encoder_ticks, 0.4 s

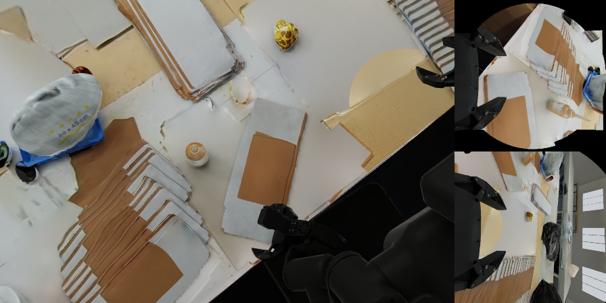R joints 25 -12 -31 -156 -3 71 42, 375 -331 240, 79 21 -57, 27 -96 3, 108. L joints 46 12 2 -150 63 43 77, 200 299 91, 35 42 -84, 63 -77 -12, 108. Camera 195 403 1412, 18 -11 -98, -51 -86 0
2338,1909,1691,269,2017,2856,2521,108,2576,2180,2075,345,2763,2539,2929,108

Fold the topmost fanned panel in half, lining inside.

2338,1909,1691,269,2017,2856,2521,108,2573,2180,2077,358,2758,2538,2924,91
